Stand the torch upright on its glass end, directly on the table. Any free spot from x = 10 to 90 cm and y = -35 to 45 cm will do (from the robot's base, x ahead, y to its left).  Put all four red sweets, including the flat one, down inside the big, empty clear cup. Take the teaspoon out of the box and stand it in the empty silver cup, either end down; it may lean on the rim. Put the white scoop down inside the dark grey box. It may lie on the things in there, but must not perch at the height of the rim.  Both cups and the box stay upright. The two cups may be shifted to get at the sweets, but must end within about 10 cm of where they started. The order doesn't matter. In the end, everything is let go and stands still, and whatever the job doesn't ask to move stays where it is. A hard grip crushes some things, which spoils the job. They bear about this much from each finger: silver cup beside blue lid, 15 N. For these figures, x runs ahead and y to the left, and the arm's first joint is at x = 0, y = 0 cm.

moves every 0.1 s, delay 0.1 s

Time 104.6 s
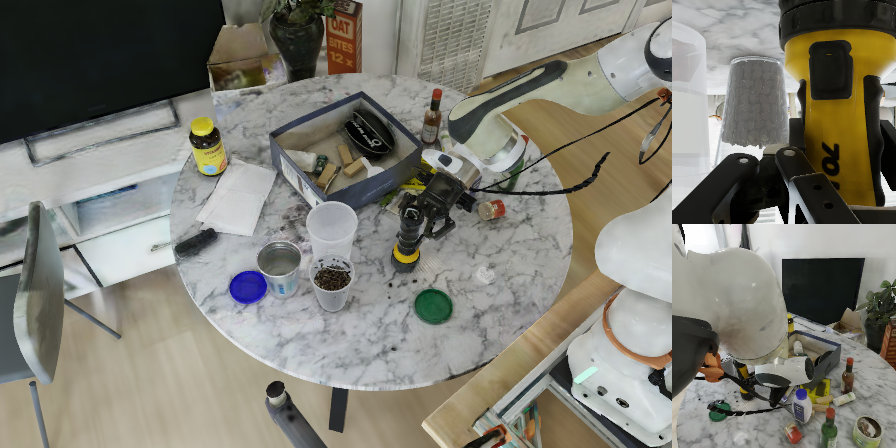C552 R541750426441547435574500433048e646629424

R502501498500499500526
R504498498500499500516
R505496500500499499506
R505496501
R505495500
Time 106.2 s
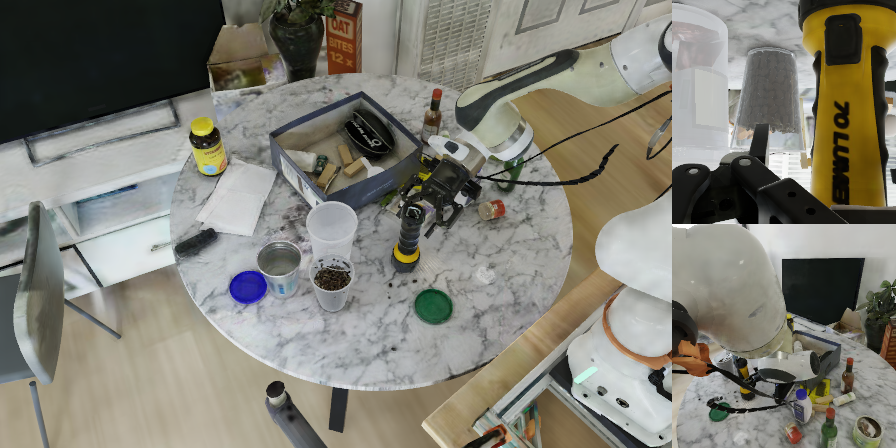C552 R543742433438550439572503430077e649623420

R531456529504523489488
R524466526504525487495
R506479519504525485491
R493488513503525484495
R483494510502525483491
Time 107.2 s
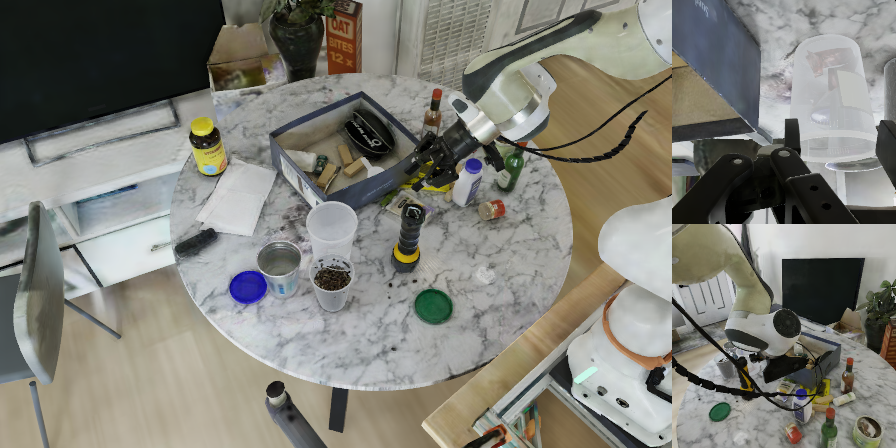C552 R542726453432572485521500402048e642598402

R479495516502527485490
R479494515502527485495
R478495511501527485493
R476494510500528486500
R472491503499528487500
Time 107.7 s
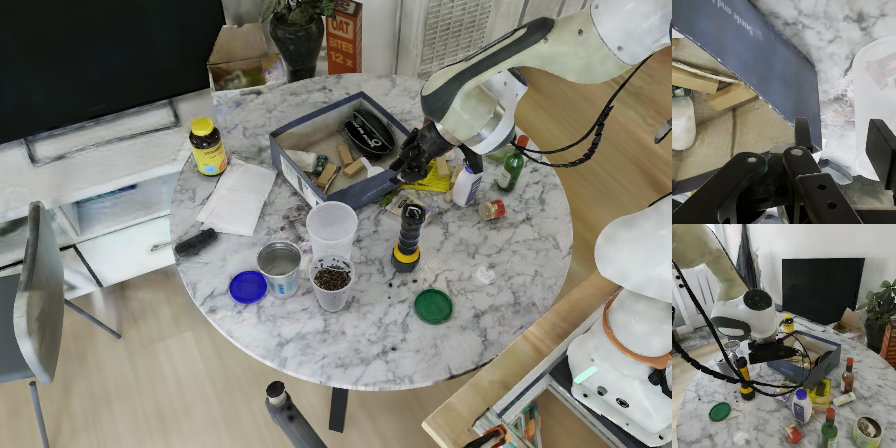C552 R532726457445583505491500400036e625594398

R471490498498526488500
R478489497499521492500
R479489493498520493500
R487493495497517495500
R485497491495518494500
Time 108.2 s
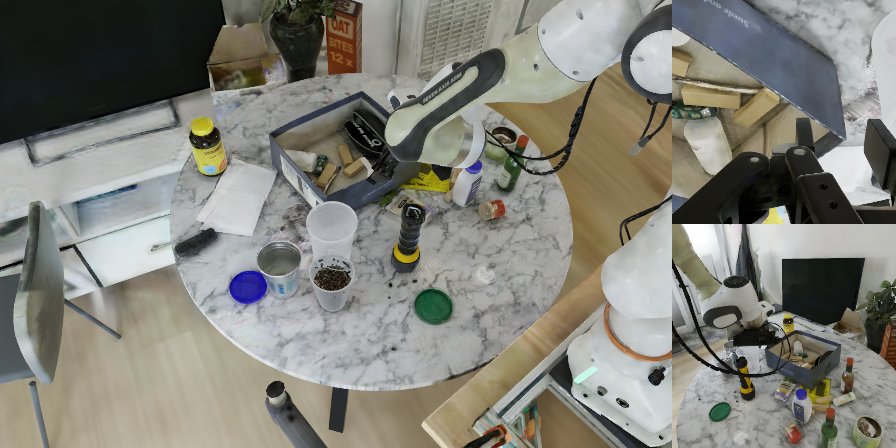C552 R521724455459590516467502406035e606591386

R488500491495515495500
R481500485494518493500
R475500481493521492500
R469499476492525490500
R464499474491527489500
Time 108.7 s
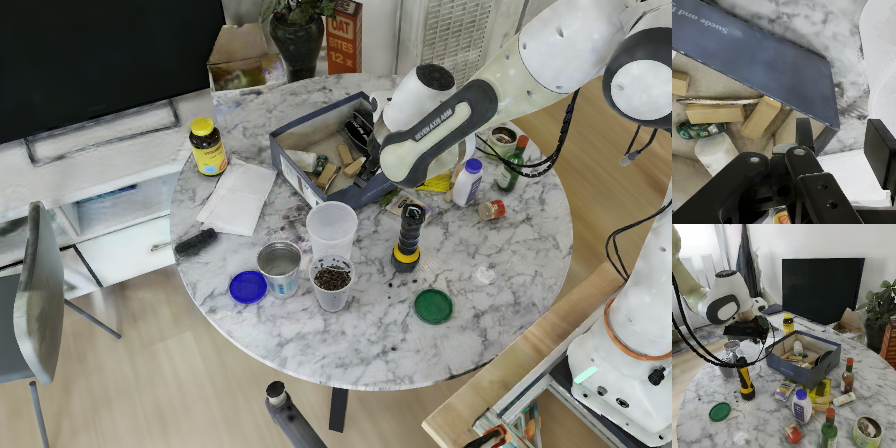C552 R514722450470594519449501414035e598590379

R464500475492527489500
R464502479492527488500
R465506482493528487500
R464509484493528487500
R463513485493527487500
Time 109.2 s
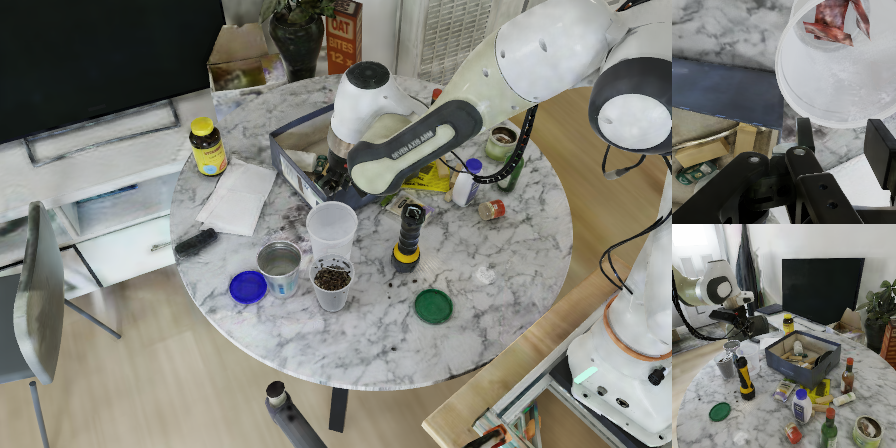C552 R500719437488598515425501433035e590592372

R462516484493527486500
R467529487494525488500
R472541489494522490500
R479548491494519493500
R487549495495514494500
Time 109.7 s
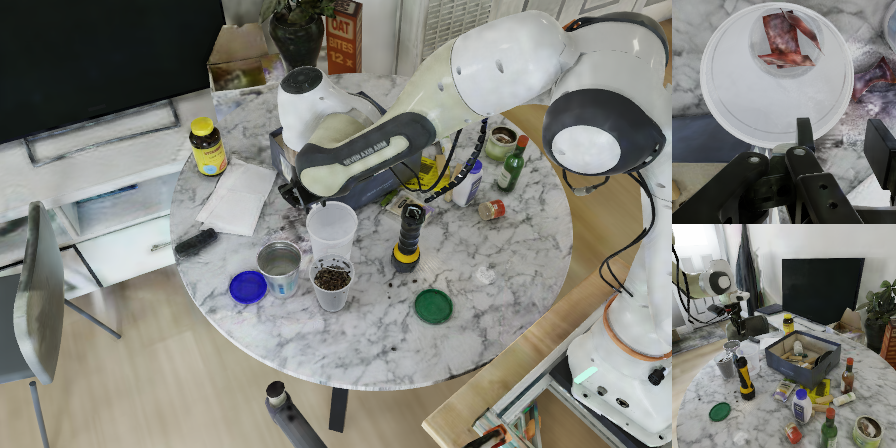C552 R489723429503600508410506456035e578600372

R492544498496510496500
R495537499497507497500
R496529499497506498500
R497524499498505498500
R497522500498505499500
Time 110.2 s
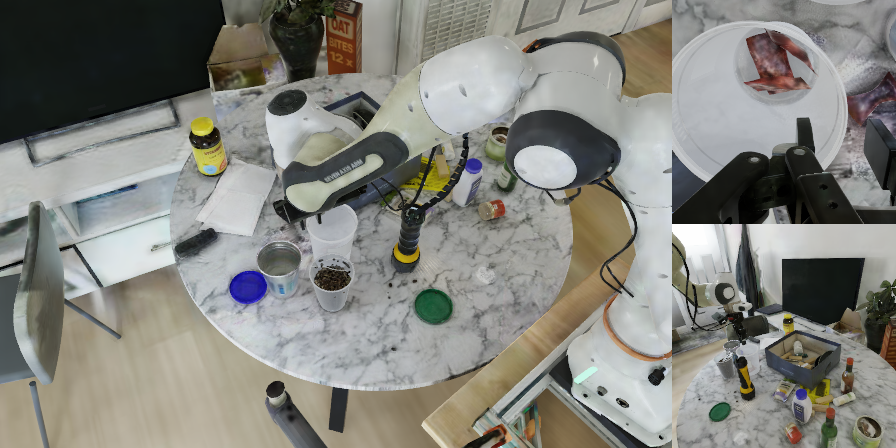C552 R487735428507600505408508462035e571607374

R498521500499504499500
R498521500499504500500
R498521500499504500500
R498522500499504500500
R498521500499504500500
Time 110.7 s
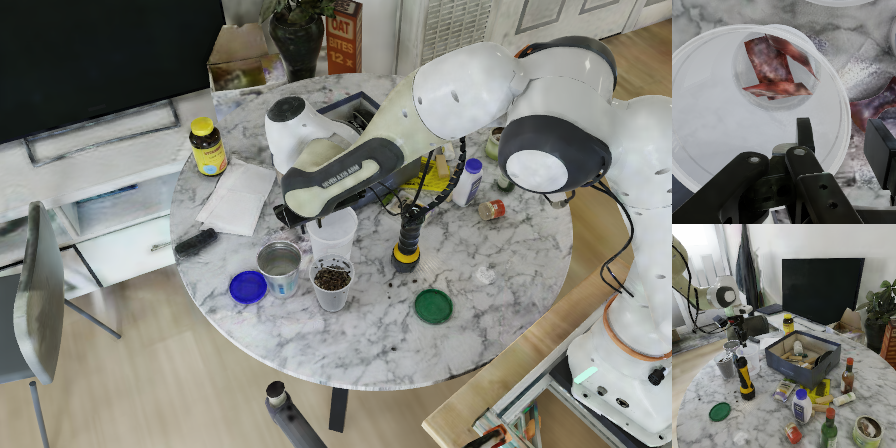C552 R487738428508600504408509463035e569609375

R498518500499504500500
R497515500499504500500
R497512500499504500500
R497511500499504500500
R497511500499504500500
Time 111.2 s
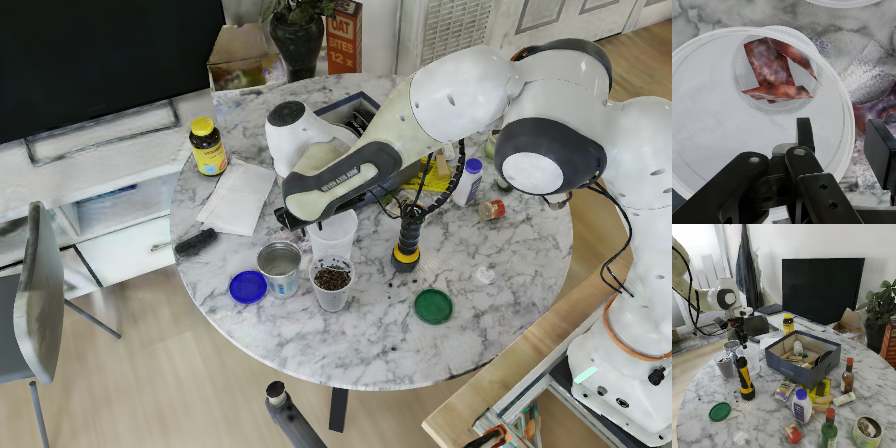C552 R487740428508600505408509463035e569610375

R498512500499504500500
R498512500498504500500
R498512500498504500500
R498512500499504500500
R498512500499504500500
R498512499499504500500
R498512499499504500500
R498512499499504500500
R498512499499504500495
R498512499499504500495
R498511500499503500500
R498508500
R498504501
hold
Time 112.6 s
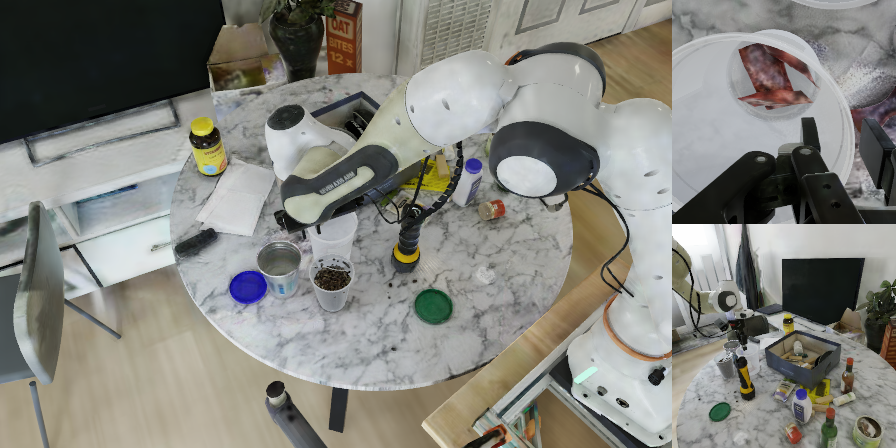C552 R487743428508600504407509466030e567612376

hold
hold
hold
hold
R500500499499500500495
R500500499499500500495
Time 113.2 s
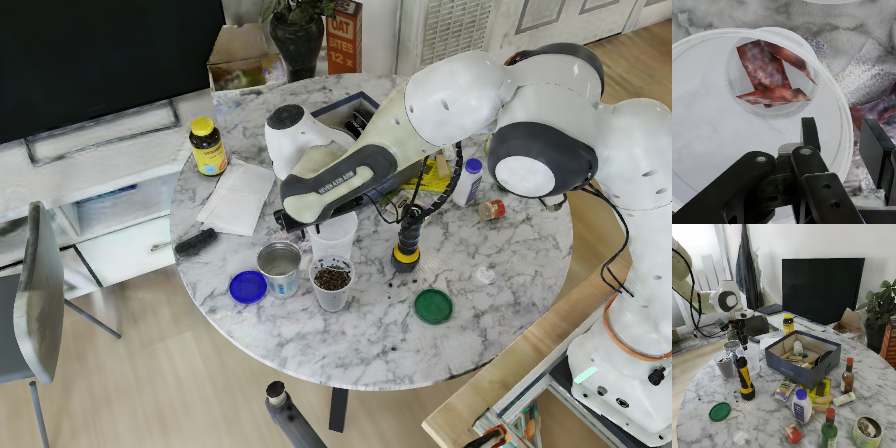C552 R487743429508600504406509466029e567612376

hold
hold
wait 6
R501500499500499500495
R501500499500499500495
hold
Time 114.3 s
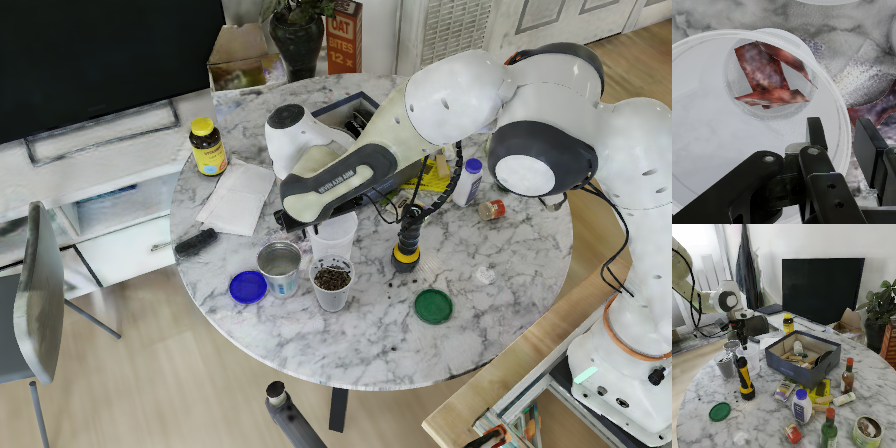C552 R487743428508600503406508466022e567612376

hold
hold
hold
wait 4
R501500500500500500480
R501500500500500500480
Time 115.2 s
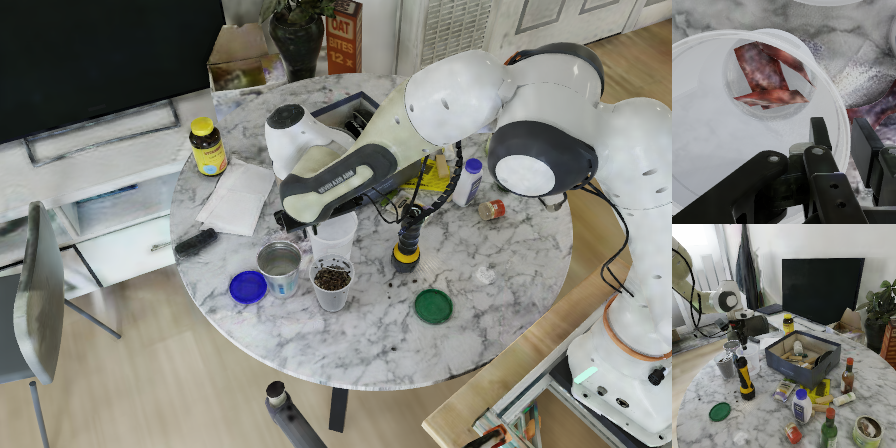C552 R487743428508600503406508466018e567612376

R501500500500500500484
R501500500500500500493
R501500500500500500493
R501500500500500500493
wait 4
R506495502
R511491504
R520491507
R525491508
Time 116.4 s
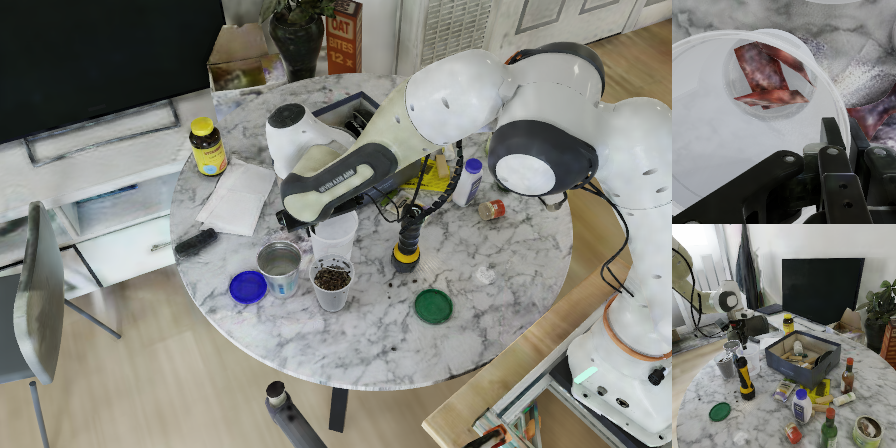C552 R488743429508600503406508466007e568612376

R526491508
R519491505
R516491504
R514492503
R513493503
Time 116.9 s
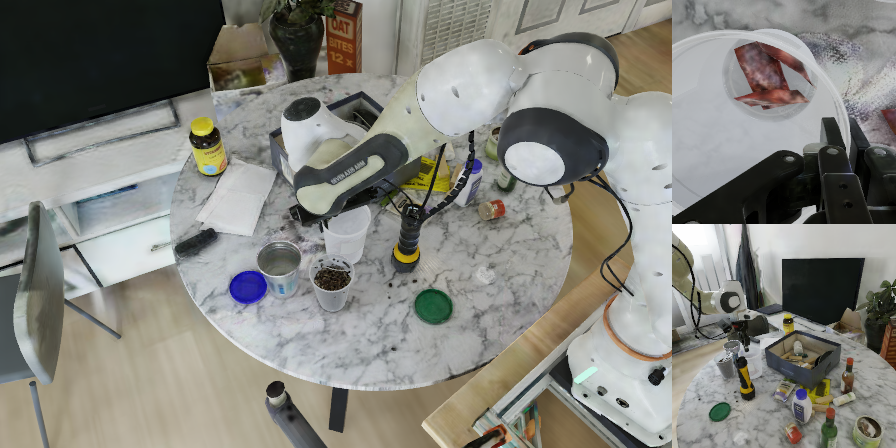C552 R495743432509600502406509466007e571609377

R513493504
R512493504
R512492504
R511492504
R509492503
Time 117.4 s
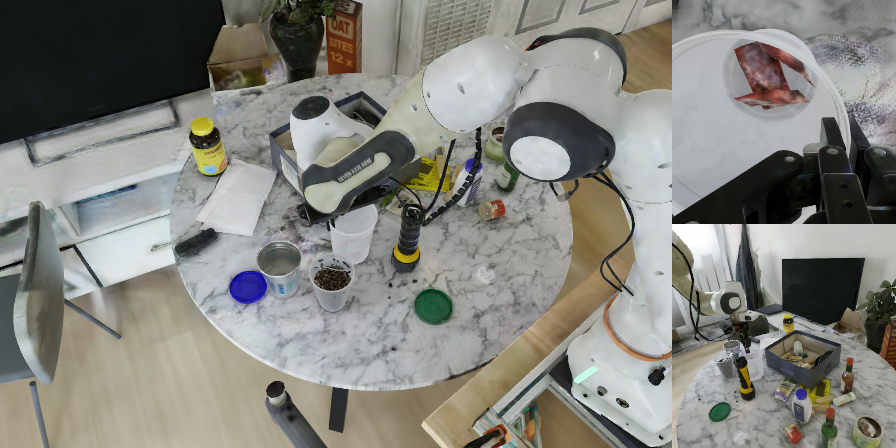C552 R498743433509600502406509466007e572608378

R506492503
R504493502
R502493502
R502493502
R502493502
R502493502
R502493502
R501493502
